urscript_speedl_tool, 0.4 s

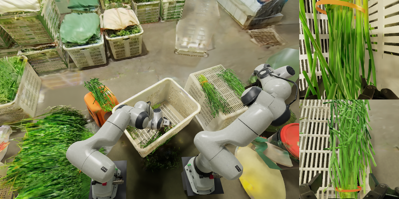R 844 1021 822, -9 92 37, 92 -7 40, 88. L 135 1461 557, 21 93 -29, 55 -36 -76, 65. Camera 1144, 0 83 56, 100 0 0

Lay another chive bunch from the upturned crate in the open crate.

speedl(in_tool([0.051, 0.001, 0.104, -0.02, 0.13, 0.01]), a=5) # right
rq_move(0) # right
speedl(in_tool([0.000, 0.001, -0.006, 0.00, 0.00, 0.00]), a=5) # left
rq_move(67) # left
